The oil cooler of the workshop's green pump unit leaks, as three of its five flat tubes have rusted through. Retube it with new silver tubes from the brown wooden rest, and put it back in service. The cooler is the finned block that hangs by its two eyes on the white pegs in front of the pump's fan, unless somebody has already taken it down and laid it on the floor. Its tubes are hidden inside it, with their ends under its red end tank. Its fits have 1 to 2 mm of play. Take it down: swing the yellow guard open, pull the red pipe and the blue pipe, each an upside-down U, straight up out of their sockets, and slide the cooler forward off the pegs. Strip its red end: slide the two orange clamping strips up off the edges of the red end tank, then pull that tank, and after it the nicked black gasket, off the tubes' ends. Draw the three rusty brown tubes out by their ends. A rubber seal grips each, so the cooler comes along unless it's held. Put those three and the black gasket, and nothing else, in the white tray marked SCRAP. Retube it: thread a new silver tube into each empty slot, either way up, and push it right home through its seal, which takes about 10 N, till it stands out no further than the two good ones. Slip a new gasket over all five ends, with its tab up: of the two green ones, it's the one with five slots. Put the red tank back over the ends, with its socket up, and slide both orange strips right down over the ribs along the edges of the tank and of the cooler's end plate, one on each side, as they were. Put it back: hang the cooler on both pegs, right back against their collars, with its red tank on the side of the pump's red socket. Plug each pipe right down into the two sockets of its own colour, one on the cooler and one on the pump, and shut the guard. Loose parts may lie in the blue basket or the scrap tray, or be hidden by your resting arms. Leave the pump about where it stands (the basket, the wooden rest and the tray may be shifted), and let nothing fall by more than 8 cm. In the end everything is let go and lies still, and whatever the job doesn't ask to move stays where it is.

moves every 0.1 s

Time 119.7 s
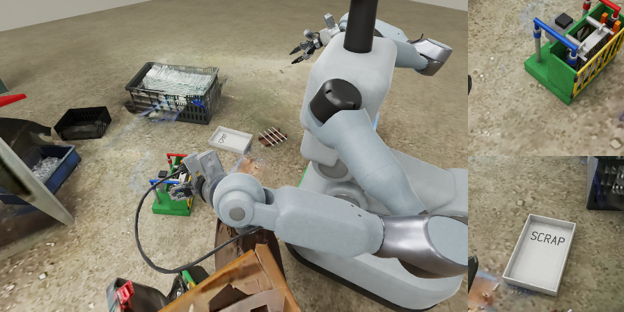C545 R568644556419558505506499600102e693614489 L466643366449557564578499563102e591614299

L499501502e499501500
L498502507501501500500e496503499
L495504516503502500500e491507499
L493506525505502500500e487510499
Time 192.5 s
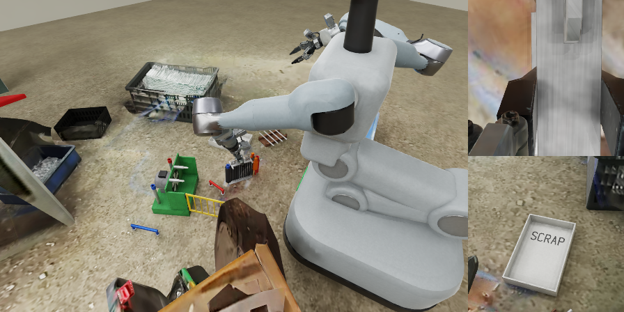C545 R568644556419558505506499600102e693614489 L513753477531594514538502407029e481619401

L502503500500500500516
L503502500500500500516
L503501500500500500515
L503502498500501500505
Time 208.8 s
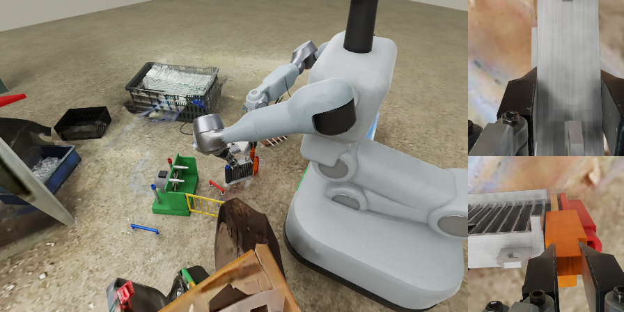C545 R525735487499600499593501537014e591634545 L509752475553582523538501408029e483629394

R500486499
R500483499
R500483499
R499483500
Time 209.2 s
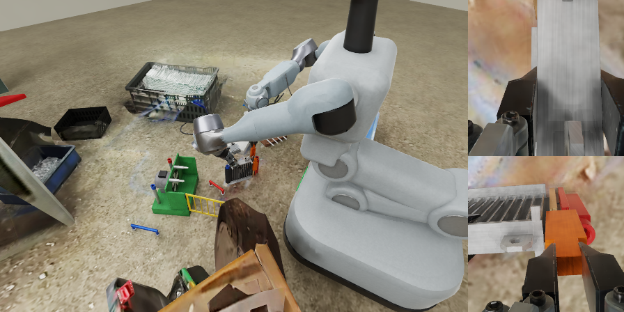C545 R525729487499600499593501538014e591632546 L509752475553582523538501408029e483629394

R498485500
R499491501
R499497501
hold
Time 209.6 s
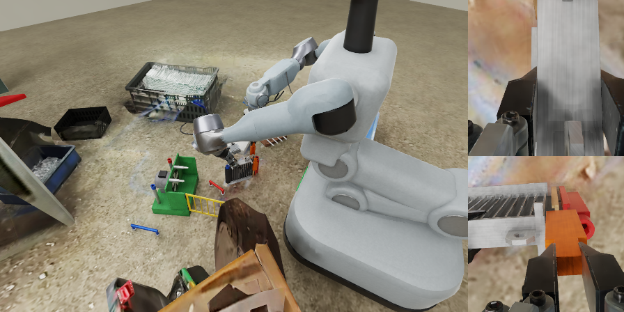C545 R525726487499600499593501538014e591630546 L509752475553582523538501408029e483629394

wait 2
R495500504
R490501507500499500490
R486502509
R486502509
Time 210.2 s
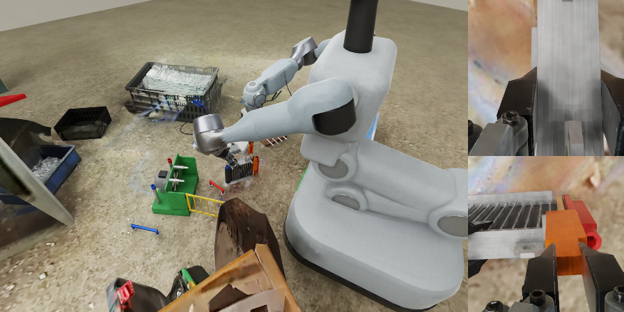C545 R521727489499600499592501539014e589630546 L509752475553582523538501408029e483629394

R486502509
R486502508
R486502508500499500490
R487502508
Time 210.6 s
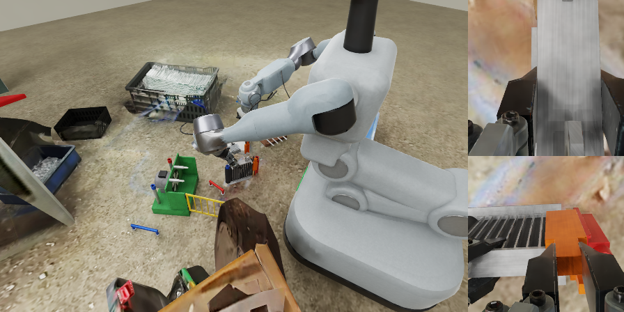C545 R517727492500600499592501539014e587630546 L509752475553582523538501408029e483629394

R487503508
R487504508
R487505508500499500490
R486505508
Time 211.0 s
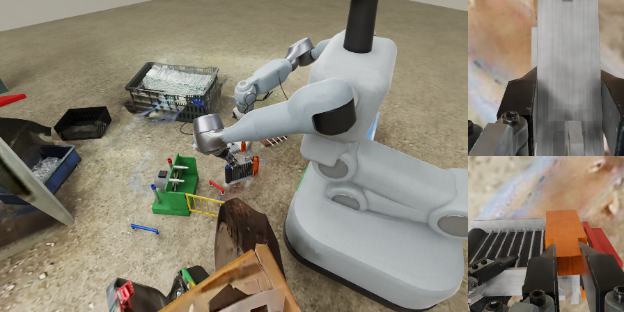C545 R512729495500600499592501540014e585630545 L509752475553582523538501408029e483629394

R486504508
R486504508
R487504509500499500490
R488504508
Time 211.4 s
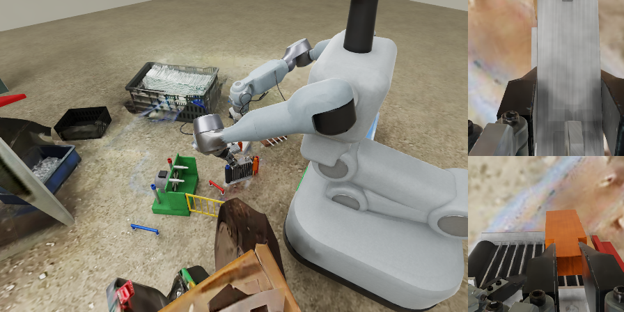C545 R507731498500600499591500541014e582631543 L509752475553582523538501408029e483629394

R488505508
R488506507
R488507507e496507494
R487507507500499501490e496508494
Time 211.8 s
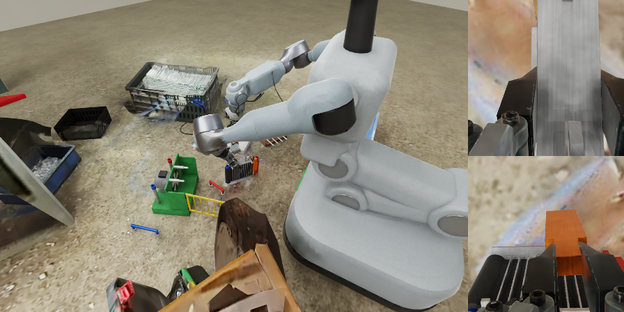C545 R502734501499600499591501542014e580632542 L509752475553582523539501408029e483629394

R489508507
R490509508
R489508508
R489507507501499500490
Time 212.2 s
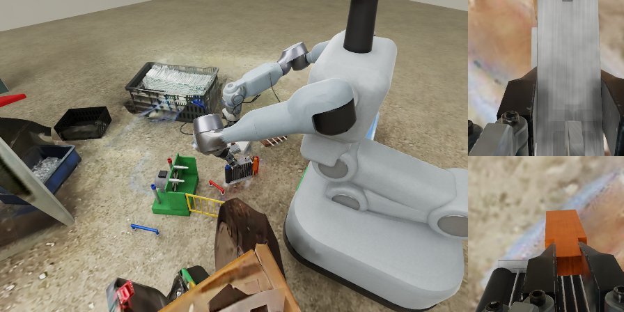C545 R498737504499600499591501542014e578634540 L509752475553582523539501408029e483629394

R489508507
R489508507
R490509509e495508492
R490509508500499500490e495509492
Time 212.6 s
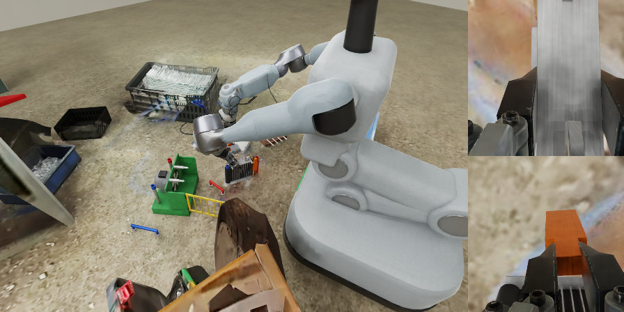C545 R494739506499600499590501543014e575635538 L509752475553582523539501408029e483629394

R491510506
R491511507
R490510507
R491509507500499500490
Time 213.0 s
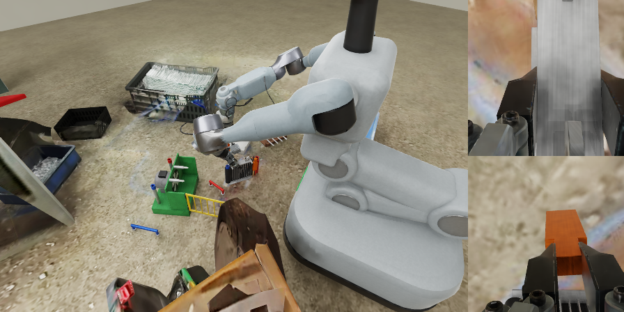C545 R490743509499600498590501544014e572637535 L509752475553582523539501408029e483629394

R491510507
R491510508
R491510508e493508489
R491510508501499500490e493509489
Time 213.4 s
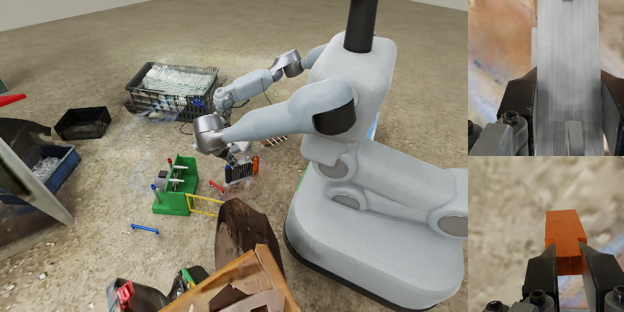C545 R486747512499600499589501545014e569639532 L509752475553582523539501408029e483629394

R493512505
R493511505
R493510506
R494509506500499499490
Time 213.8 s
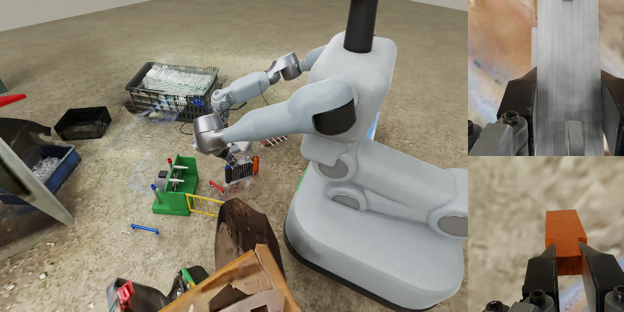C545 R483751513499600499589501545014e567640529 L509752475553582523539501408029e483629394

R496507505
R496506504
R497507503
R498508502
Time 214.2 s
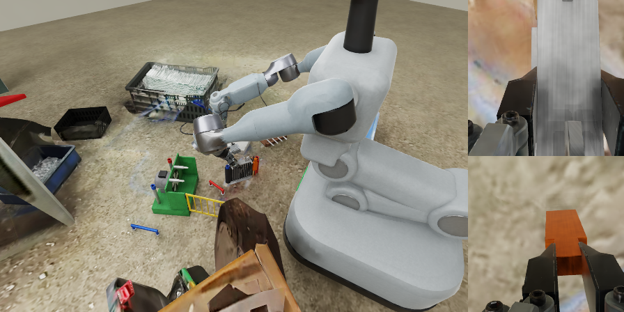C545 R482754514500600498589501546014e564641526 L509752475553582523539501408029e483629394

R500508502
R500508502
R500508500
R500507500
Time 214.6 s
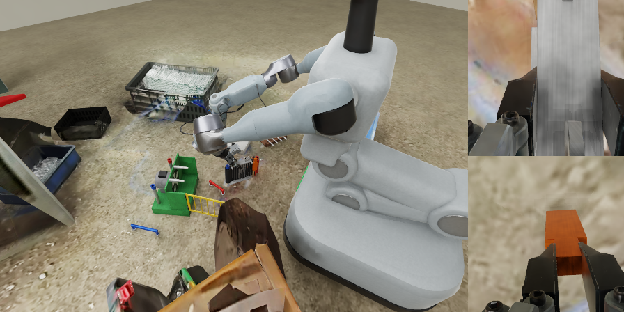C545 R481756515499600499589501546014e563641524 L509752475553582523539501408029e483629394

R501506501
R501506501
R501506500
R501507500
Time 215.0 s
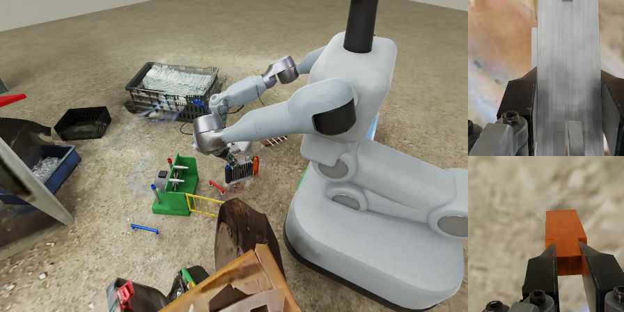C545 R481758515499600499589501546014e562642523 L509752475553582523539501408029e483629394

R500506500
R501505500
R501506499
R502507499
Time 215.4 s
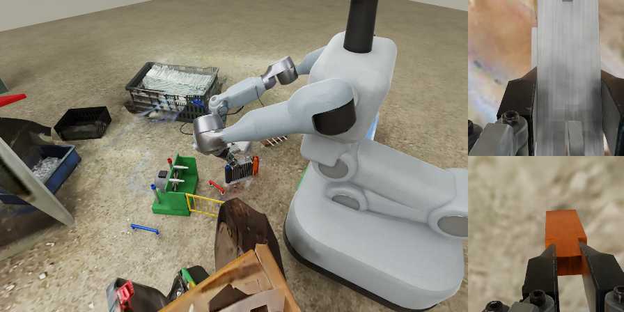C545 R480760515499600499589501546014e561642522 L509752475553582523539501408029e483629394

R502507499
R502505500
R501503500501499500517
R501502500501499500517
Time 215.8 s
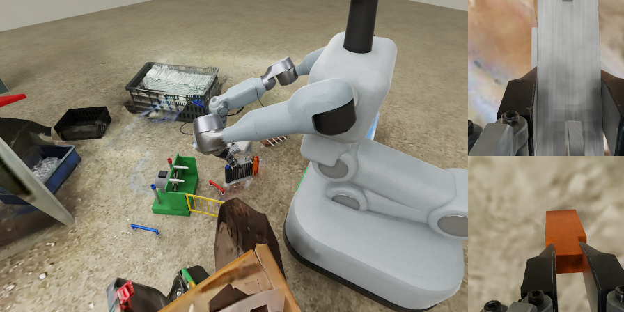C545 R481761516500600499589501546020e561643521 L509752475553582523539501408029e483629394

R501502498500500500515
R501502498500500500505
R501501498
R500501498
hold
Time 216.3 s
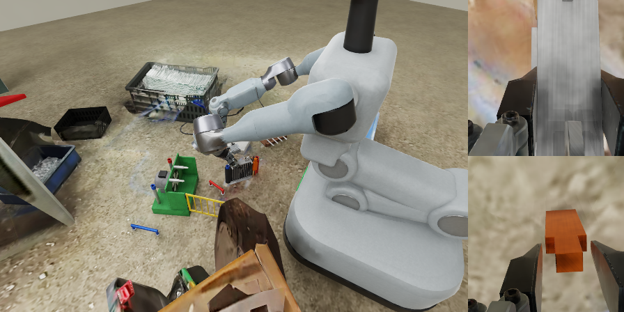C545 R481761515499600499589501546030e561643522 L509752475553582523539501408029e483629394

hold
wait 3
R502495499
R503489499
R503485499
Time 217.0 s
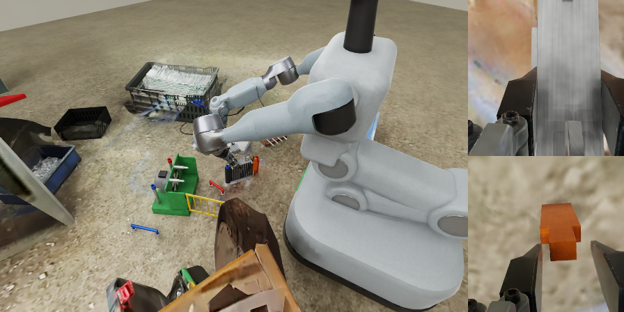C545 R482759515500600500589500546030e562642523 L509752475553582523539501408029e483629394

R501483499
R500482499
R501482499
R500486499
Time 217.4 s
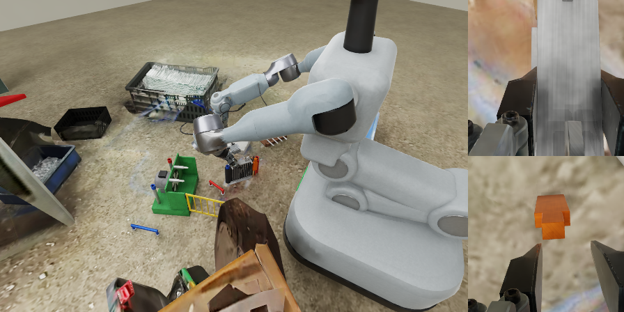C545 R483754515500600500589500546030e565641527 L509752475553582523539501408029e483629394

R504491497
R509493496
R513494496
R514495494499501500500
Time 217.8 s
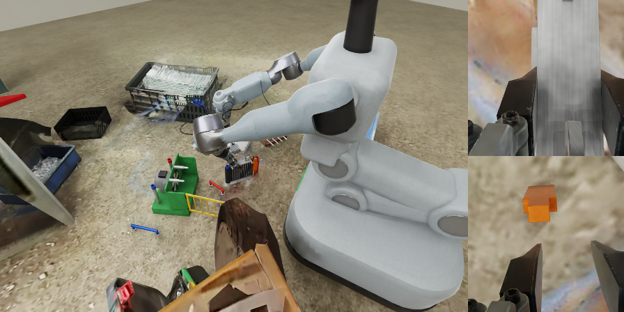C545 R486751514500600500589500546030e568640530 L509752475553582523539501408029e483629394

R514495493e515504507
R514495494e515504506
R513495494
R512495495
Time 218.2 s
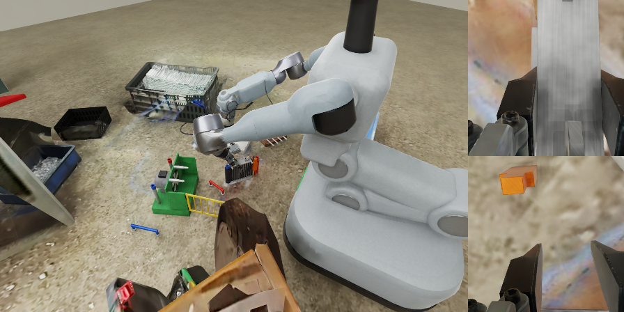C545 R492749511500600499589501545030e574641533 L509752475553582523539501408029e483629394

R512495495500501500500
R513495495
R514494495
R514494495
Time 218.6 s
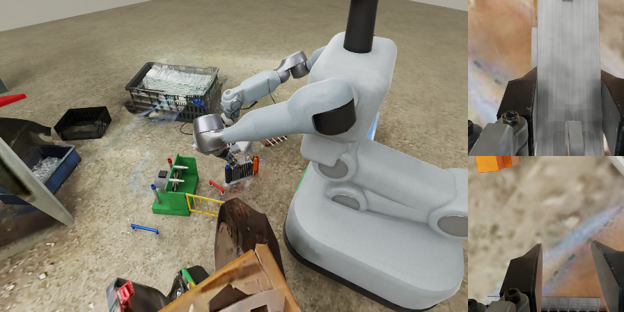C545 R498748510500600499590500545030e579641535 L509752475553582523539501408029e483629394

R514495495
R514495495499501500500
R514495495
R512495495
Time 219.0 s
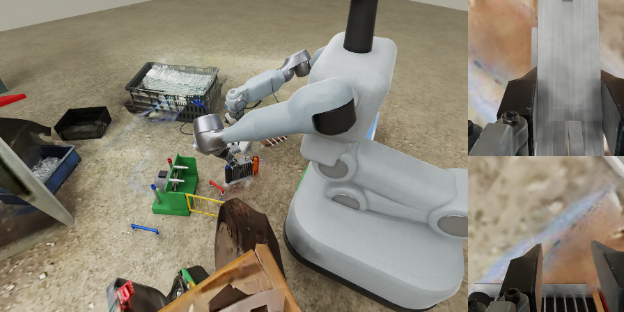C545 R503746508500600499590501544030e583641538 L509752475553582523539501408029e483629394

R512495494
R513494494500501500500
R514494494
R514495493e508493508
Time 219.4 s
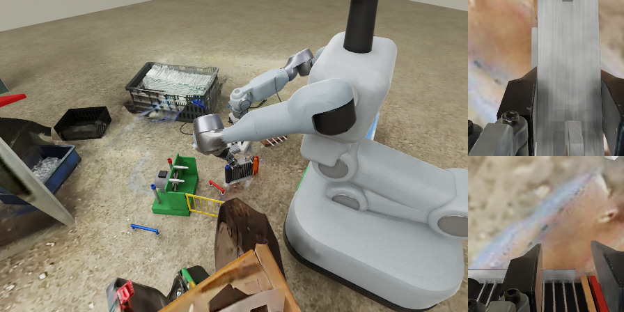C545 R508745505500600499590501543030e587640540 L509752475553582523539501408029e483629394

R514495494e508492508
R513494495
R512494494500501501500
R512495494
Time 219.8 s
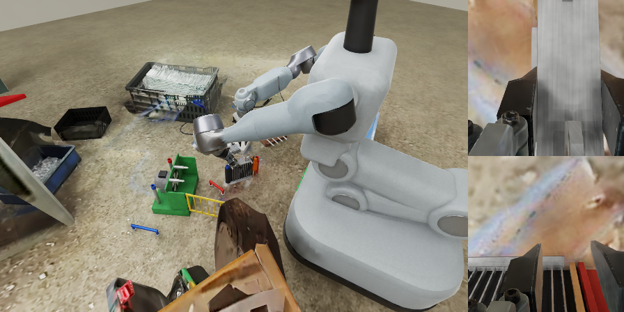C545 R513743503499600499591501542030e590638542 L509752475553582523539501408029e483629394

R513496492
R512495492
R513495491
R513495491500501499500
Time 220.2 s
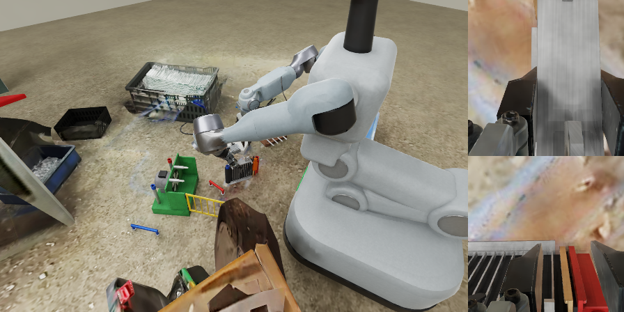C545 R517741501499600499591501542030e593638543 L509752475553582523539501408029e483629394

R513495490e503494504
R512495490e503493505
R510494492
R509494492
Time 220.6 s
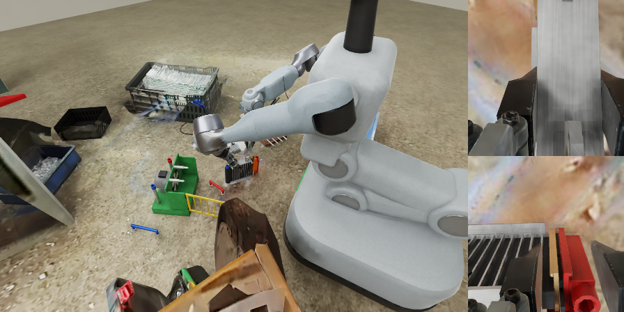C545 R522739496500600499591501541030e594637544 L509752475553582523539501408029e483629394

R509495490500501500500
R508496488
R507496486
R506496485
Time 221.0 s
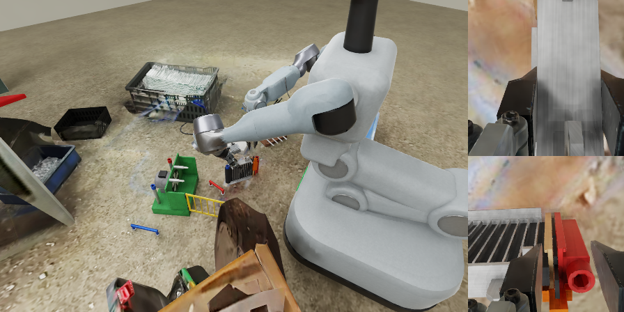C545 R524738492500600499592501540030e595637544 L509752475553582523539501408029e483629394

R506496485499500500500e495496502
R506496486e494494502
R503495490
R503495490500500501500
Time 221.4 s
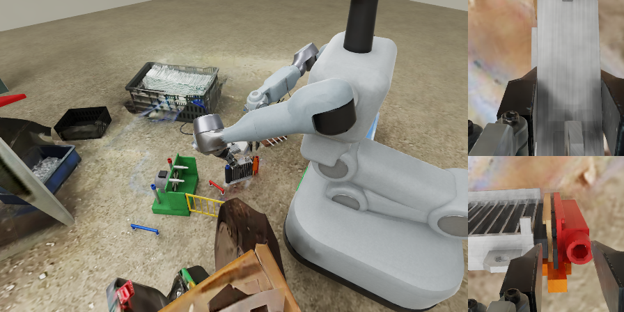C545 R526737487499600498592501539030e593636544 L509752475553582523539501408029e483629394

R503496490
R502498493
R502500494
R502502494e493497500
